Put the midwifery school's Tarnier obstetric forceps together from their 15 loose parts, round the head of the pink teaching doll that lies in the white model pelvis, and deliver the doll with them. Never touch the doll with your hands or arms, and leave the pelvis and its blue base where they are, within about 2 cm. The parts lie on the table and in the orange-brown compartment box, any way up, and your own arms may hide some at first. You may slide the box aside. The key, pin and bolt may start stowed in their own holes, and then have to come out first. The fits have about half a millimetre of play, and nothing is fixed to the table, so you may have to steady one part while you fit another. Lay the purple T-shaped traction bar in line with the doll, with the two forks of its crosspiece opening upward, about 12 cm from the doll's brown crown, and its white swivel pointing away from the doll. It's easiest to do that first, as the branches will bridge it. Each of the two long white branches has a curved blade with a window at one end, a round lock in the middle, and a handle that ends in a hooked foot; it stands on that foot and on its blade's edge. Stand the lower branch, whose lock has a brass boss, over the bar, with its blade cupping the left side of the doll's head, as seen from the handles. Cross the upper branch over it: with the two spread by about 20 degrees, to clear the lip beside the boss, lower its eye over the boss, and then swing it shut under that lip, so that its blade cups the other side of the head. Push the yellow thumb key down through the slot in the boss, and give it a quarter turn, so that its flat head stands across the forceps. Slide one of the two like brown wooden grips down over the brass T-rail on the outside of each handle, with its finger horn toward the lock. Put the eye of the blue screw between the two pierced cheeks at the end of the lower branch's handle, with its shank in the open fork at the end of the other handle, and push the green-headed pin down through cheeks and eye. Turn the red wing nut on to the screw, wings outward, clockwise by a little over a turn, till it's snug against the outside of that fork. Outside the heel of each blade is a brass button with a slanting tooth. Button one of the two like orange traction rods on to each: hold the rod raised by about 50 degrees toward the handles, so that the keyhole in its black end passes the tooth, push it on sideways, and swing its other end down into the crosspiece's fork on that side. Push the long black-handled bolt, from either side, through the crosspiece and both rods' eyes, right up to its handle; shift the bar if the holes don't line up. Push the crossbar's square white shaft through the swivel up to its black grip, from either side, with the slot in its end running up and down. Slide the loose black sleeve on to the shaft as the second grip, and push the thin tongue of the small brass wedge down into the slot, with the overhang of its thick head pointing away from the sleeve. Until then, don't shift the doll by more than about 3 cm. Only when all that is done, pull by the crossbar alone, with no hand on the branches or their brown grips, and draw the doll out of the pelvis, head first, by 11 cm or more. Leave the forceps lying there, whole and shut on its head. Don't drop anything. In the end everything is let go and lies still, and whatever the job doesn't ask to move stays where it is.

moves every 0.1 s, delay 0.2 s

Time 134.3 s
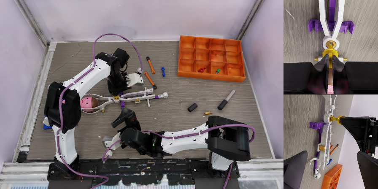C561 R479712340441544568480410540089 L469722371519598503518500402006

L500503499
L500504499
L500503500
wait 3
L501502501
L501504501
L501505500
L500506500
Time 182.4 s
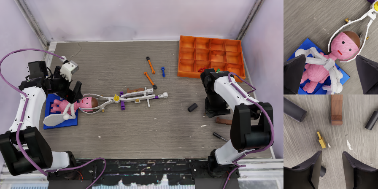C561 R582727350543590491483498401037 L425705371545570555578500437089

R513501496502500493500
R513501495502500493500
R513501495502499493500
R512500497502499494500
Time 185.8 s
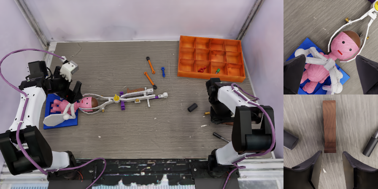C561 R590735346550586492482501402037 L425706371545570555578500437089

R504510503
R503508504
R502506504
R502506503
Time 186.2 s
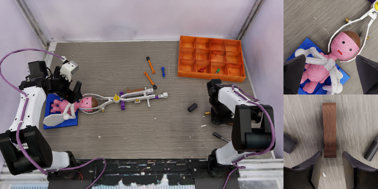C561 R591736346550586492482501402037 L425706371545570555578500437089

R502506502
R502506502
R501505502
R501503502
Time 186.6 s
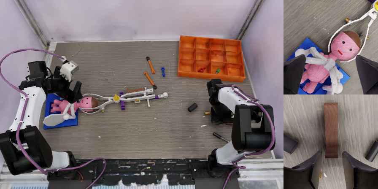C561 R591737346550586492482501402037 L425706371545570555578500437089

hold
hold
hold
R500499499499500500462
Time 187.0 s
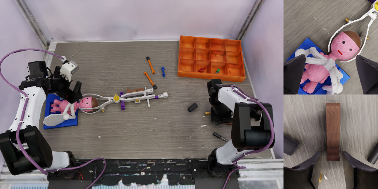C561 R592738347550586492483501401037 L425706371545570555578500437089

R500499499499500500462
R500499499499500500476
R500499499499500500481
R500499499499500500481
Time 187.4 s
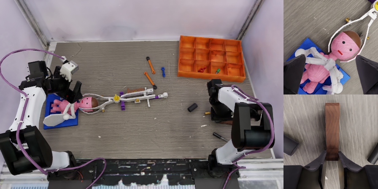C561 R592738347550586492483500401020 L425706371545570555578500437089

R500499499499500500481
hold
hold
hold
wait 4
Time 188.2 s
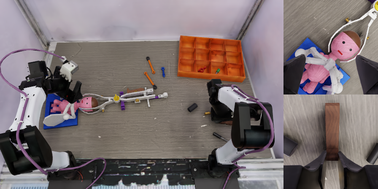C561 R592738346550586491483499401020 L425706371545570555578500437089

R500499503
R500500503
R500500504
R500500503
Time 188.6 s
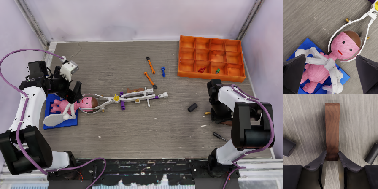C561 R592738346550586490483498401020 L425706371545570555578500437089

R500500503
R500497503 L504499500498500499460
R500494503 L507497500496499498460
R495484509503498500490 L516494501489498495463
R490476513505496501490 L525492499483496492490
R482470519507492502490 L531494495479496491494
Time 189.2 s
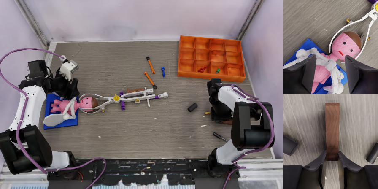C561 R592737347550586491483499401020 L425705372545570555578500437049

R475468522509489504490 L530497489477494492500
R469468524509486505490 L527499485476493493500
R474478515506489505490 L519501485480494496500
R471483516506488506490 L519500485480493497500
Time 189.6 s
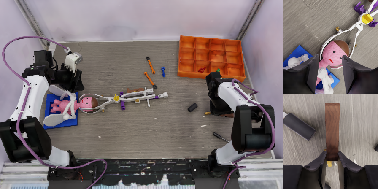C561 R587728355550587503491508401020 L434700374551573545578483440041

R466487517507487506490 L521499484478493497500
R462486521509486507490 L523497485478493498500
R456486526512484508490 L526496484477493498500
R454488528513484509490 L526497481475492499500
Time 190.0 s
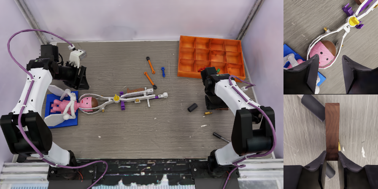C561 R580724359546588512502512401020 L440698374553577537579472445041

R455489528514484509490 L524497480476492500500
R452489529514484510490 L524497479475492501500
R450489529515484510490 L524497477474491502500
R451490528514484510490 L522496478475492503500
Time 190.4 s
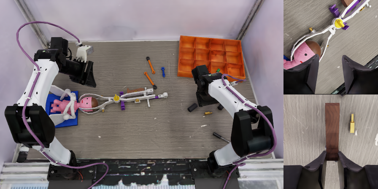C561 R569723365539589525515520403020 L448696373554580526580461455041

R448490527515483511490 L523496476475492504500
R446491526514483511490 L523496474475492505500
R446491523514484511490 L521496474476492506500
R443492520513483511490 L521495473475491507500
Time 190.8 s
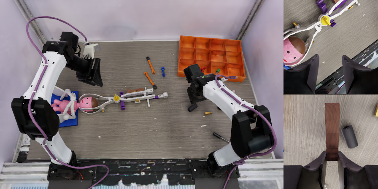C561 R557721371529588539527531409020 L456693371553584514582454466041

R442492518513483511490 L521495473475491508500
R444493515512483510490 L520495472476491509500
R443493512512482511490 L512498475481493508500
R442491509512482511490 L504501478486495507500
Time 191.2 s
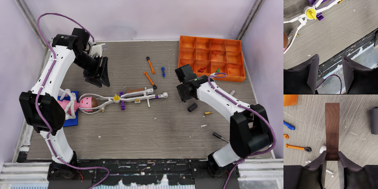C561 R543720376516585551538542418020 L464690368551586502585451479041

R443492507511483511490 L497502483490496506500
R442492503511482511490 L496502487492498505500
R442492501511482511490 L496502489494499505500
R443491499511482511490 L496502490494499505500
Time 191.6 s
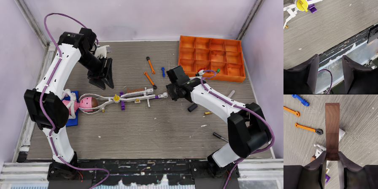C561 R529717378502580560546552428020 L466690365549587497586451485041

R442489496511482511490 L497502491495499504500
R441488494511482512490 L497502494497499503500
R443487492510482512490 L499501497
R443486489510482512490
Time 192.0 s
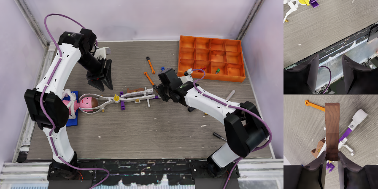C561 R516715377488575565552561440020 L465690363546589494588454489041

R443484486511481512490
R444483484511481513490
R444482481511481513490
R445481480511481513490
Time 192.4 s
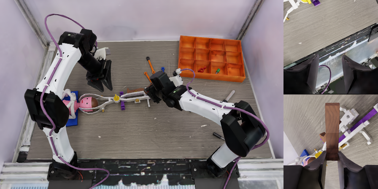C561 R502712374473568568555569453020 L465691363545589494588455489041

R446480479511481513490
R446479475511481514490
R448478473511481514490
R451478472510482514490
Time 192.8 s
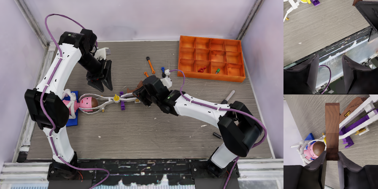C561 R489709369458561567556576467020 L465691363545589494588455489041

R461480478508485512490
R467481480508487511490
R471483480507488510490
R472483479507488510490
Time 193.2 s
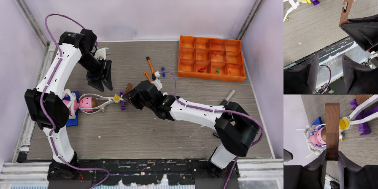C561 R479705363446554565554581478020 L465691363545589494588455489041

R473485479506489510490
R477486482505490509490
R479487483505491508490
R481488484505491508490
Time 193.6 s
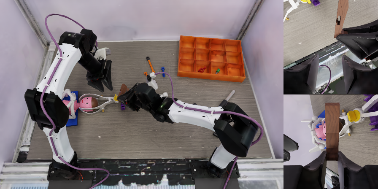C561 R475703360440549563552584483020 L465691363545589494588455489041

R481488484505491508490
R482488484504492508490
R482489484504492507490
R484489485504492507490
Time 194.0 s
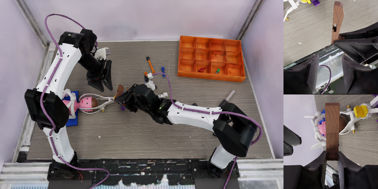C561 R472702358437546562550585487020 L465691363545589494588455489041

R486490488503493507490
R488490490503494506490
R489491490503494506490
R490491490503495506490
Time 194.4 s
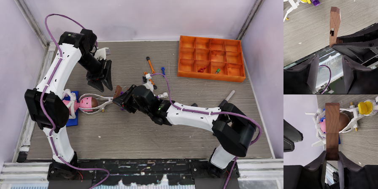C561 R470701357435545561550586489020 L465691363545589494588455489041

R490491490503495506490
R491492491502495505490
R493491494502496505490
R495492498502498504490
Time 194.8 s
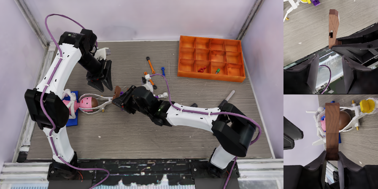C561 R469701355433544560549587491020 L465691363545589493588455489041

R498495500
R500497500
hold
hold
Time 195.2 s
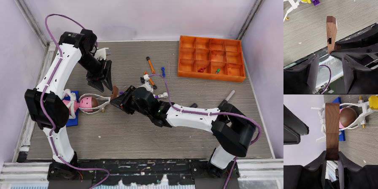C561 R468699354430540559545589493020 L465691363545589493588455489041

hold
L504506500500501499500
L508511500500501498500
L510515500
L511513502502500498500
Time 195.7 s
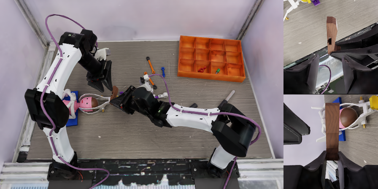C561 R468699354430540559545589493020 L465692362545589492588454489041

L508506504504500498500
L507503505505499498500
L506501505505499498500
L506501504504499498500
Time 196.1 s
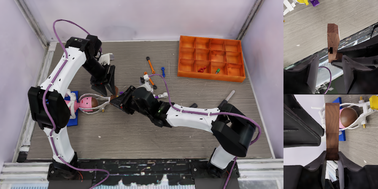C561 R468699354430540559545589493020 L467697361545589489588454489041

L506500503504500498500
L506500503504500498500
L506502502504500498500
L505500502504499498500
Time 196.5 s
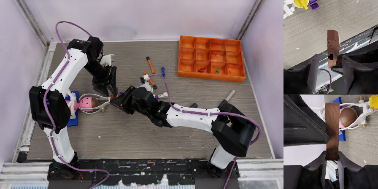C561 R468700354430540559546589493020 L469700362545589490588454489041

L503497502504499498500
L502493503505499498500
L502491503505500498500
L501491503504500499500
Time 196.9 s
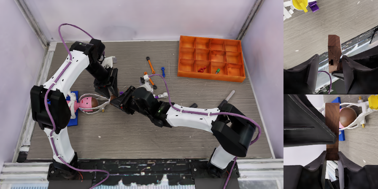C561 R468700354430541559546589493020 L470702362546588490588454490041

L501492502503500499500
L501492502503500499500
L501493502503500499500
L501494502
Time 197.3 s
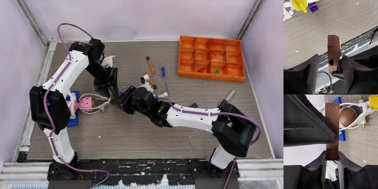C561 R468699354430540559546589493020 L470702362546588491588453489041

L501497503
L501499503
L501500503
L501500502
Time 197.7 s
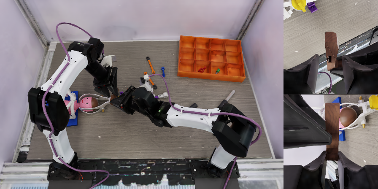C561 R468699354430540559546589493020 L470700362547588493587453488041

hold
hold
hold
hold
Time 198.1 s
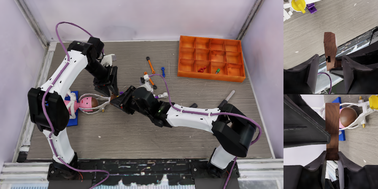C561 R468699354430540559546589493020 L470700362547588494587453488041

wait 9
L500502500499500500460
L500502500499500500460
L500501500499500500474
L500501500500500500485
L500501500500500500485
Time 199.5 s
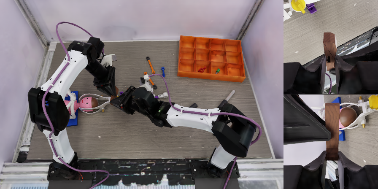C561 R468699354430540559546589493020 L470700362547588493587453488016

L499501500500500500485
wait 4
R499500500500500500514
R499499501500500500509
R499500501500500500508
hold
hold
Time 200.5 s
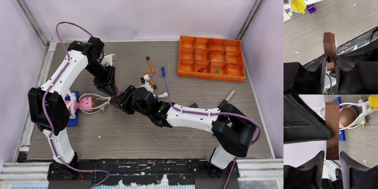C561 R468699354430541559546589493029 L470700362547588494587453488016

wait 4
R504497497
R509494493
R512493491
R511495491
R510497491
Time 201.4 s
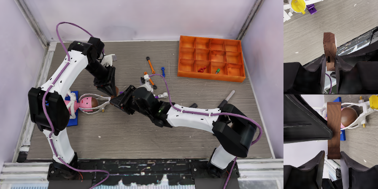C561 R468699354430540559545589493028 L470700362547588493587453488016

R509498492
R510498491
R511497491
R510498491
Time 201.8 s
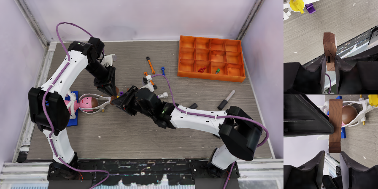C561 R471697352430540559545589494028 L471700362548588493587452488016

R510500492
R509505493
R507508495498501497500
R506509497498501497500
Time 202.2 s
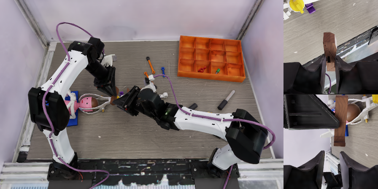C561 R472693350429538559544590495028 L471700362547588493587452488016

R506509497498501497500
R506508498498501498500
R505508498
R505506499
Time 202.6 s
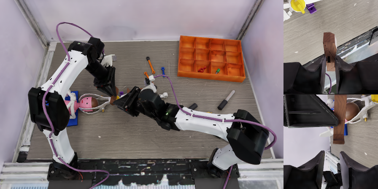C561 R473694350429539559544589495028 L470700362547588493587453488016

R503504500
R502501500
hold
hold
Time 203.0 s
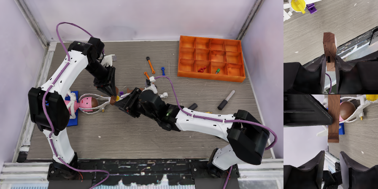C561 R474696349430541558546589493028 L470700362547588493587453488016

hold
hold
hold
R502499499500501500540 L502501501501502501490
R504498498501501500540 L503503502502505502490
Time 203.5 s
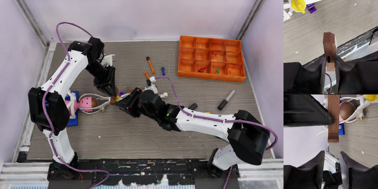C561 R474696349430541559546589493028 L470700362547588493587453488016

R508499499504505499540 L506507504504511504490
R510500501508510498523 L510510506506517506490
R513500504511515497518 L513512509509522507490
R515499508514519497507 L514511510510524508490
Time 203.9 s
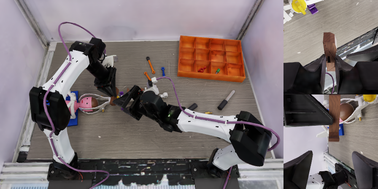C561 R476696348433540562547588493082 L471703362544590491587456480016

R519499512516522497500 L513511510511525508490
R522501513518523498500 L512510511511525508490
R527510512518523498500 L511510510510525508490
R531518510517523499500 L511510510510524508490
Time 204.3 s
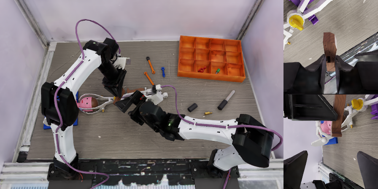C561 R481699347446536576550586495089 L477707364535593490582464456016

R525514510514519500500 L508507508508519506490
R526515508513518500500 L507506507507518506490
R529515506513518500500 L507505507507518505490
R531516502512517500500 L509504509507517505490
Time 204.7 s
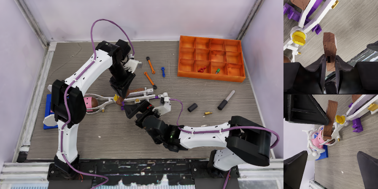C561 R489706348461526588552585497089 L480711365527596490573473437016

R527525502510515500500 L511506507507518505490
R521528503508512501500 L512506507507519506490
R515527503507510501500 L511506507507518506490
R509515503505506502500 L513506508507520506490
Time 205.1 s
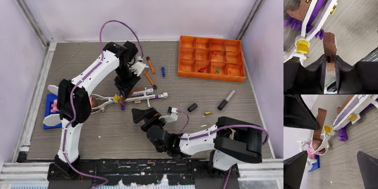C561 R497713347472520594553585498089 L482713366522597491563479425016

R502499503504504503500 L515507508508522507490
R499492503503502504500 L517508508508525507490
R500496502 L518509506508526508490
L518509506508526508490
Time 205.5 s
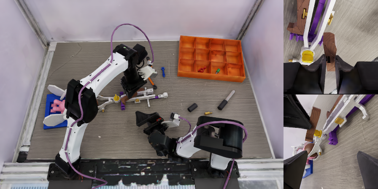C561 R501719347477516596551586498089 L488717367514599493545488411016

L515508506507524508490
R500503501 L512506506506519507490
R500503501 L507506506505513505490
R500504500 L503506505504508503490
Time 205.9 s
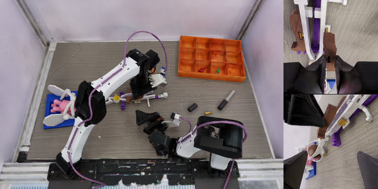C561 R500718348478514596550587499089 L493721368507600496525495403016

R500503500 L501506505503505502490
R500502500 L501508504502504502490
L502509503502503502490
L504511502502503501490
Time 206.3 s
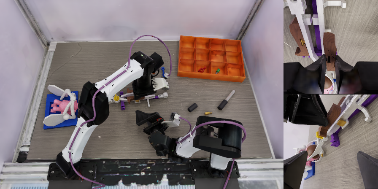C561 R501718348478514597551586499089 L493723368503600498516497401016

L504511501502503501490
L503509502
L503504503
L503502503
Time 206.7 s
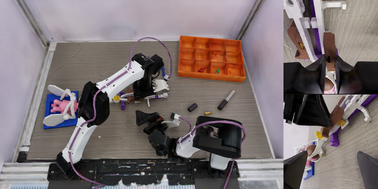C561 R501718348478514596551586499089 L493725368502600498513498401016

L503501502
L502501502
L502501501
hold
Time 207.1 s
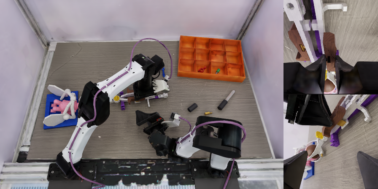C561 R501718348478514596551586499089 L494725368502600499512499401016

hold
hold
hold
hold
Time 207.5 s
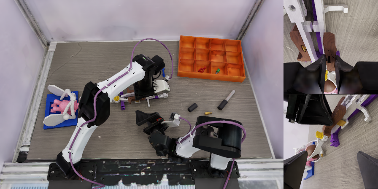C561 R501718348478514596552586499089 L494725369502600500512500401016

L500503499
L500505498
L501505499
L501502499
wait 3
